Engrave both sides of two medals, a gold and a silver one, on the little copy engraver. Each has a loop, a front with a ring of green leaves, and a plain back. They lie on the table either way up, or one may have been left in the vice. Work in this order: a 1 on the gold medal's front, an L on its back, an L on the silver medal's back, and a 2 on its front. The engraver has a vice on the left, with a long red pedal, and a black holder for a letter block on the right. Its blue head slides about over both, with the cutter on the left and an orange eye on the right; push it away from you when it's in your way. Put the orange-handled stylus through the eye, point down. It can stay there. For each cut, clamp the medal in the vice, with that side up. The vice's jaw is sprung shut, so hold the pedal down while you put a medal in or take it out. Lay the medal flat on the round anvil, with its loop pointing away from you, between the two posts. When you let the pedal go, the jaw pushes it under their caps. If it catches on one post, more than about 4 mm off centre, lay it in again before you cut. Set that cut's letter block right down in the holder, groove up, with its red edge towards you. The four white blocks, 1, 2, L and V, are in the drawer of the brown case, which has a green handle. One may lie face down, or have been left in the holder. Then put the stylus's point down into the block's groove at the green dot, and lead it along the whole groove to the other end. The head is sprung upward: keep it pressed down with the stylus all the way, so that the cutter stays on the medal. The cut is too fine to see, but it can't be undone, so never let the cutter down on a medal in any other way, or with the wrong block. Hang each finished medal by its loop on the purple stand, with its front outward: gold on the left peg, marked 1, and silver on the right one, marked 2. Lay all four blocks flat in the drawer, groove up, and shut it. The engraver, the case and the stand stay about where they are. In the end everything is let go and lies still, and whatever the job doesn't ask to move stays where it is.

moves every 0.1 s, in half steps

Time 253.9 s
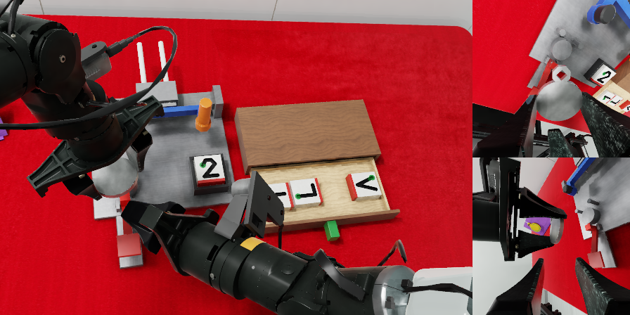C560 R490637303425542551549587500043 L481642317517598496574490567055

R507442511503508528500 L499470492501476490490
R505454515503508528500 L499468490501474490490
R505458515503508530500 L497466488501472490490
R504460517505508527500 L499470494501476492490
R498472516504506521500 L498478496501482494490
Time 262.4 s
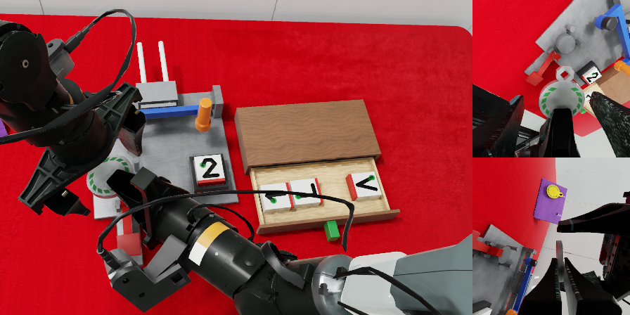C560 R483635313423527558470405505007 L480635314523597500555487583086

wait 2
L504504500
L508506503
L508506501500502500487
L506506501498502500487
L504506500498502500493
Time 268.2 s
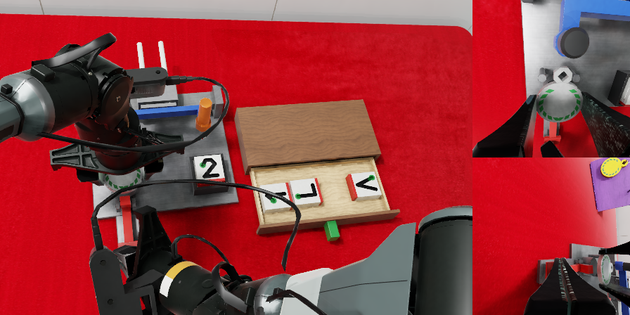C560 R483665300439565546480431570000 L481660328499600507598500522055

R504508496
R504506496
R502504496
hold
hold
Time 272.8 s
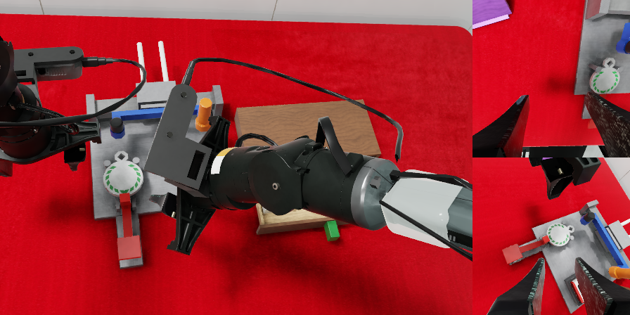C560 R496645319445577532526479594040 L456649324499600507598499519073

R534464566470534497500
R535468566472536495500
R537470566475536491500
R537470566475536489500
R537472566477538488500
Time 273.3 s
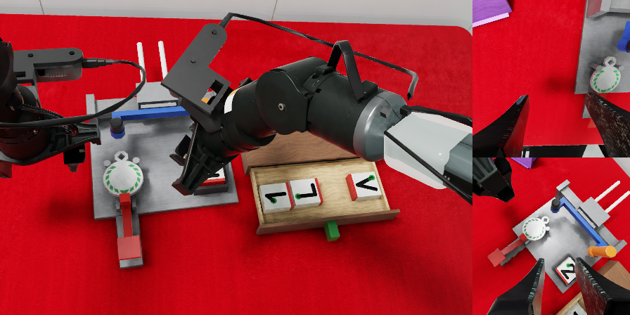C560 R503640331458587526548497588040 L456649323499600507598499519073

R539474566477540486500
R539478566480540484500
R538482564484538484500
R527484547491528489500
R518494540493524489500
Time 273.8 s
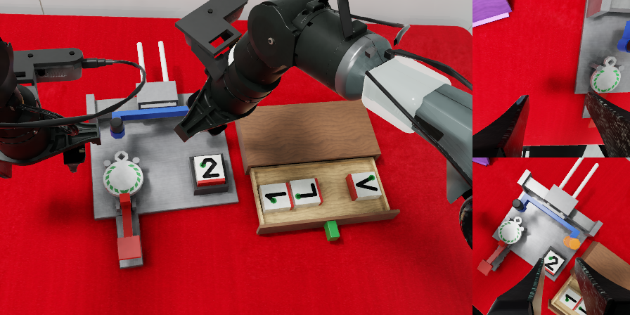C560 R509639341473594521568502574040 L456649323499600507598499519073

R510502535493520489500
R508504535493518489500
R505504529499514494500
R503502526502510496500
R502500524506506499500
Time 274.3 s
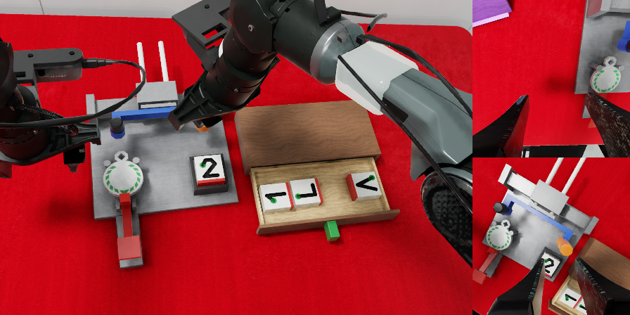C560 R509643345481597518574502567040 L456649323499600507598499519073

R500498524506504501500
R498498524508504501500
R495496528508504503500
R495490526508504503500
R496486524510502503500
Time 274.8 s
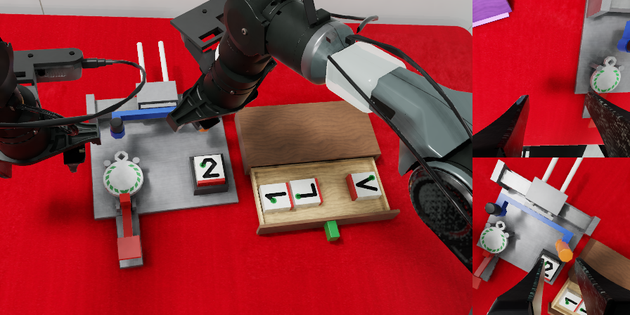C560 R509646345483597517575502567040 L456649323499600507598499519073

R498482522510502503500
R498482522510502503500
R498482520510502505500
R496482520508502505500
R498484518508502503500
R501486512
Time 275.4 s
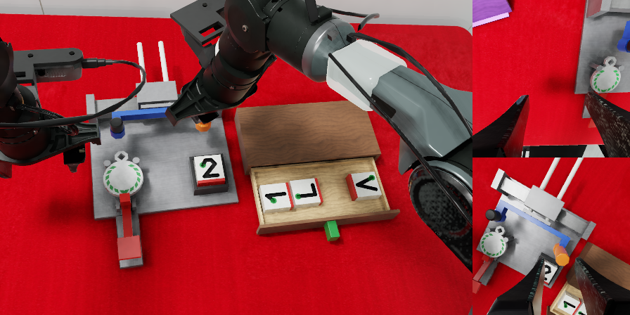C560 R509645348482596520575500566040 L456649323499600507598499519073

R501492506
R500494502
R500496500
R500496500
hold
hold
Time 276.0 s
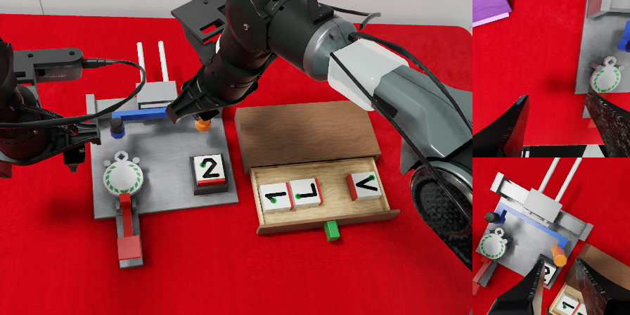C560 R509644348482596521575500566040 L456649323499600507598499519073

hold
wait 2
R500514498
R502526496496500498500
R498532500498500500500
R496536504
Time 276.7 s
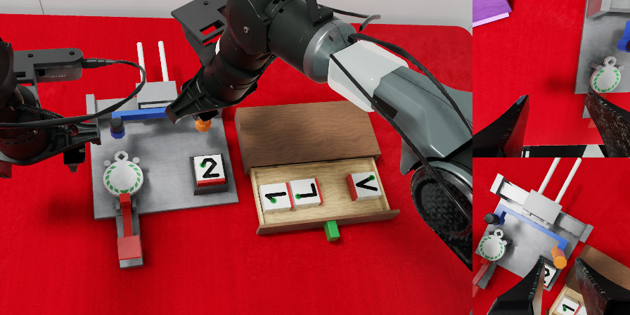C560 R508645349481596522575500566040 L456649323499600507598499519073

R493538505
R496536504
R498528500
R498518500
R498514498
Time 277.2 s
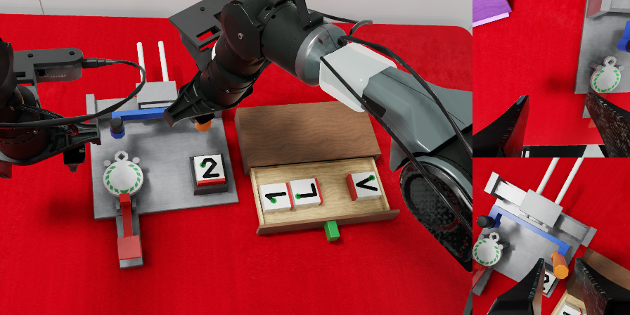C560 R508648350481596522575500566040 L456649323499600507598499519073

R500514498
R500514498
R500514498
R498512498
R498506498
R498502498500500500466
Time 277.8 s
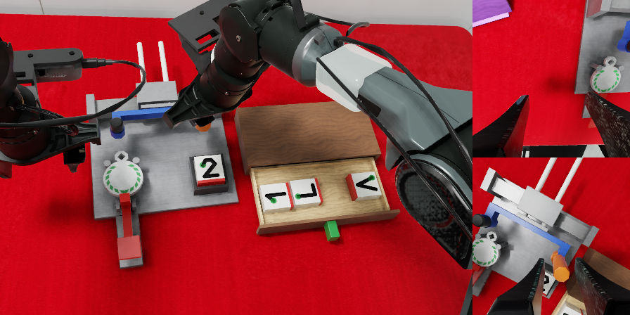C560 R508650350482596521575500566033 L456649323499600507598499519073

R498500498502500500466
R498500498502500500480
R500500498500500500490
R500500498500500500490
R500500498500500500490
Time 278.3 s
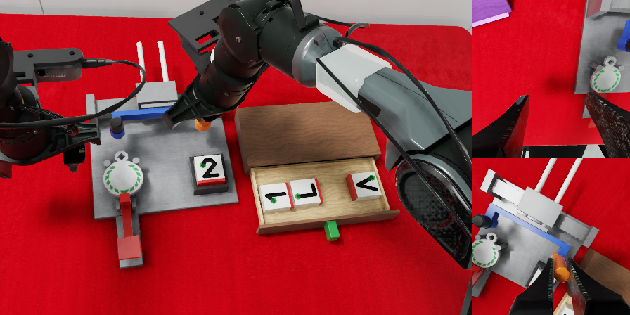C560 R508650350481596521575500566017 L456649323499600507598499519073

R499486486500498500490
R496472476498496500490
R496470459500492500490
R495476447502490502490
R497486455502492500490
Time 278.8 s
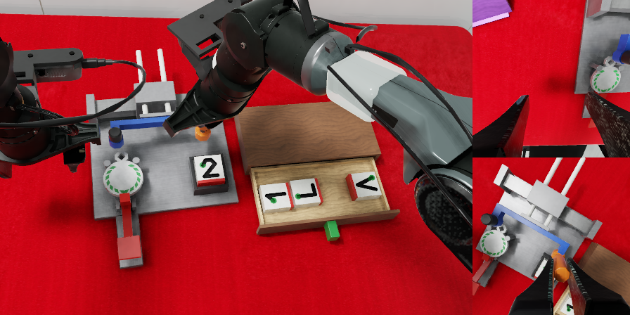C560 R508647344480596521574500568017 L456649323499600507598499519073

R498494462502494500490
R497498466500494500490
R499498468
R499498472500494500490
R498498476
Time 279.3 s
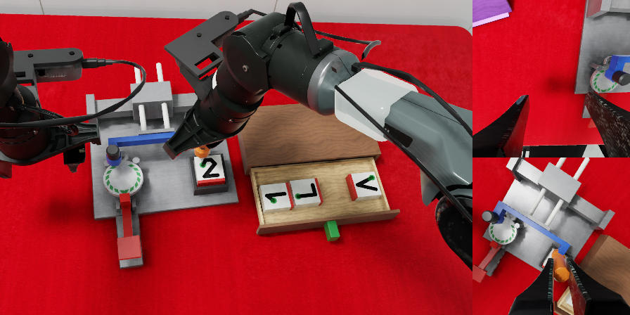C560 R508647338480596520571500570017 L456649323499600507598499519073

R498498482
R499502486
R501506490
R503510492
R503506494
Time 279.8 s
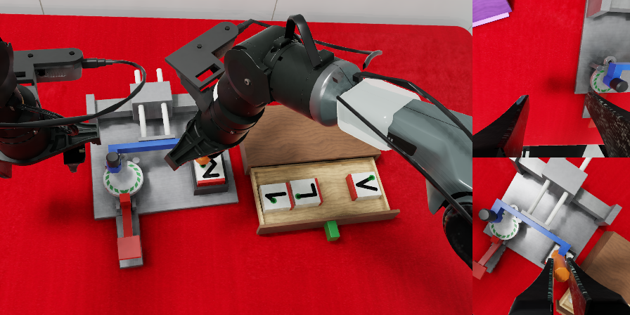C560 R508649335480596520570500571017 L456649323499600507598499519073

R500502496
hold
R500494498
R500494498
R498494498
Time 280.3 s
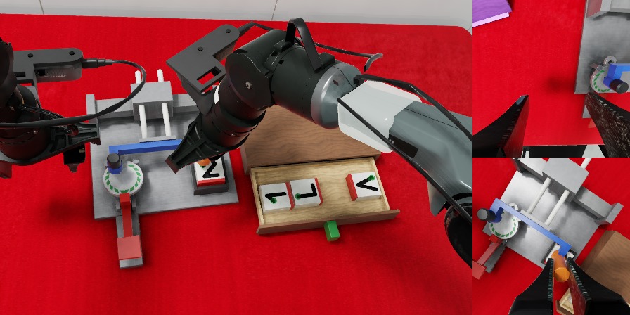C560 R509649335480596520570500571017 L456649323499600507598499519073

R498496500
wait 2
R502508502498500500490
R506516505498502498490
R505518507
R504520504500502500490
R506526501498502498490
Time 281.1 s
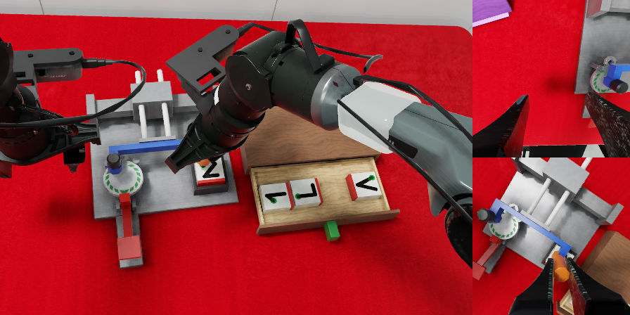C560 R509650335479596521570500571017 L456649323499600507598499519073

R508532497496502496490
R513536493493502493490
R515540489491500493490
R515540489491500491490
R517538488491500491490
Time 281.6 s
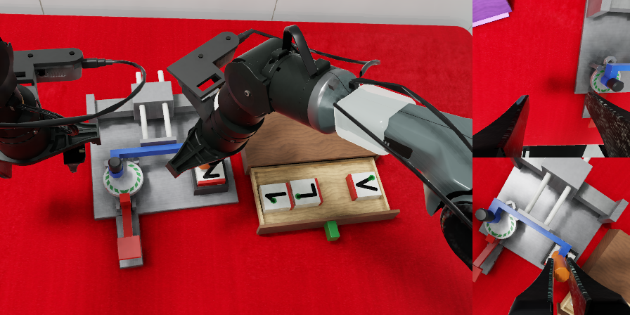C560 R509652335480596520571500570017 L456649323499600507598499519073

R517538488491500491490
R520542486489500491490
R522546482487500489490
R524552480487500489490
R524552480485500488490
R524552480485500488490
R524552478485500486490
R524552478485500486490
R524552478485500486490
R524552478485500488490
R524552478485500488490
R524552478485500486490
R524552478485500486490
R524548484485502488490
R523544488487502489490
R527546489485502486490
R529546491483504486490
R529546493485504486490
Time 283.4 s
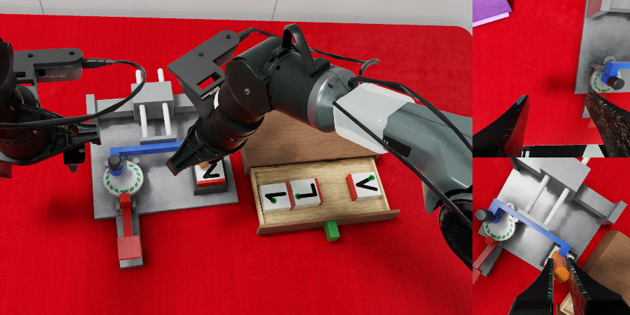C560 R509652336480596521571500570017 L456649323499600507598499519073

R529546493485504486490
R529546489485504488490
R527546487485502488490
R528546485485502486490
R524546484485502486490
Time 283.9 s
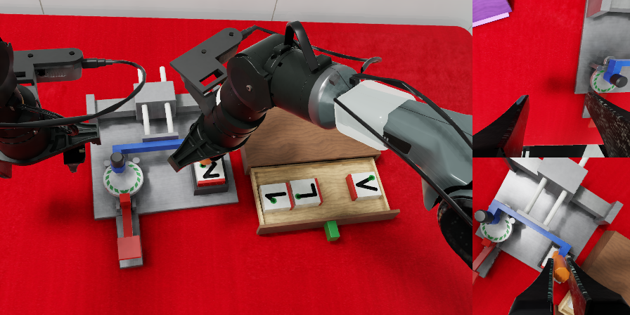C560 R510652337480596521572500569017 L456649323499600507598499519073

R524546482485502488490
R524546482485500488490
R524546482485500486490
R524546482485502488490
R528546483485502488490
R532546481485502488490
R534544483487504489490
R533540487489504491490
R534542485487504491490
R534542485487504491490
R530542485487502491490
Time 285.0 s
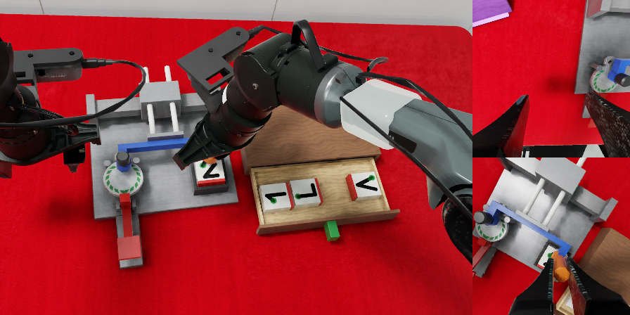C560 R512652337481596521573500568017 L456649323499600507598499519073

R528542483487502491490
R526542481487502491490
R526542479487502491490
R529542475487502489490
R531542473487502489490
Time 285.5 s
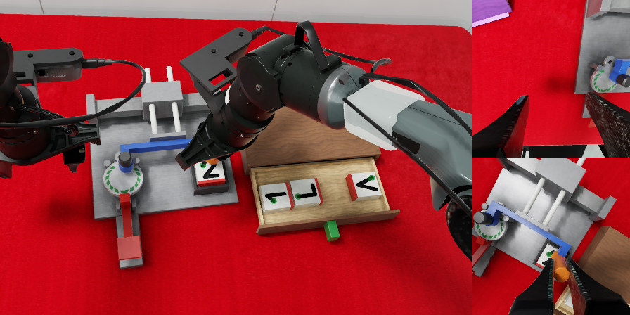C560 R512652337481596521574500568017 L456649323499600507598499519073

R531542473487502491490
R531540473487500491490
R529540477487500489490
R526540479487502489490
R524540480487502491490
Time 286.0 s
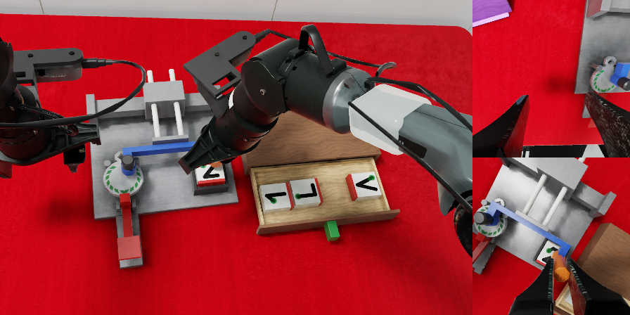C560 R513652336481596521574500568017 L456649323499600507598499519073

R524540480487500491490
R524540480487500489490
R524540480487500489490
R524540480487502491490
R524540480487502491490
R517540474487498489490
R511540467487496489490
R510540463487494491490
R508540461487494489490
R508540461487494489490
R508540461487494491490
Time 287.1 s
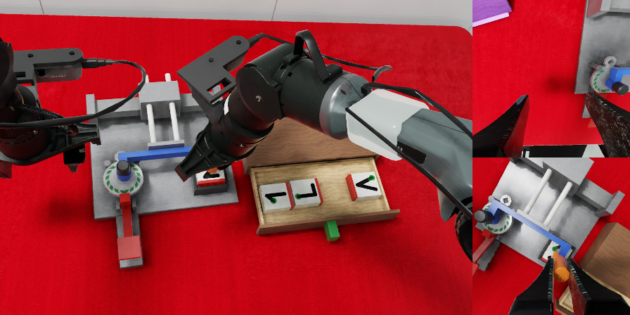C560 R512652333480596521572500570017 L456649323499600507598499519073

R513540467489496489490
R513540467489496489490
R512540465489494489490
R513540469489496489490
R515540471487496489490
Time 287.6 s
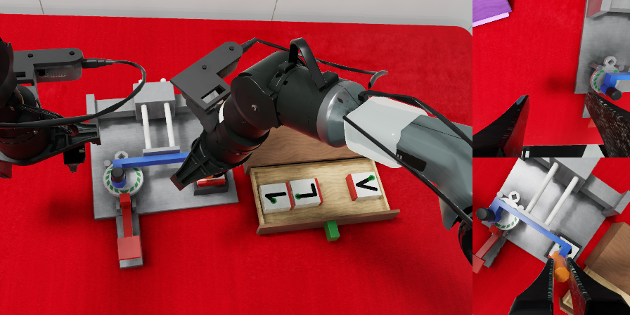C560 R510652331480596520570500572017 L456649323499600507598499519073

R515540471487496489490
R517540474489496489490
R519540474489498489490
R519540476487498489490
R520540478487498489490
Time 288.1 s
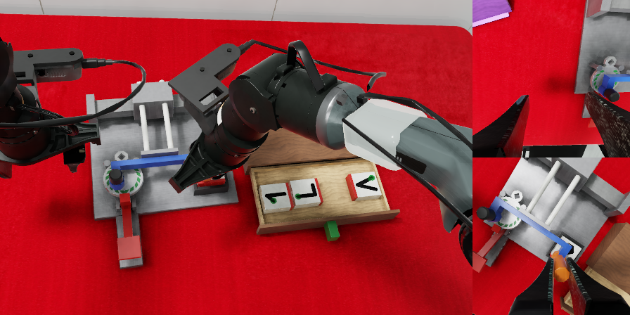C560 R510652330479596520569500572017 L456649323499600507598499519073

R520540478487500489490
R520540478487498489490
R520540478487500489490
R520540478487498489490
R528540483487502489490
R534540485487504489490
R532540485487502489490
R538540486487504489490
R540540484487504489490
R542540484487506489490
R542540484487506491490
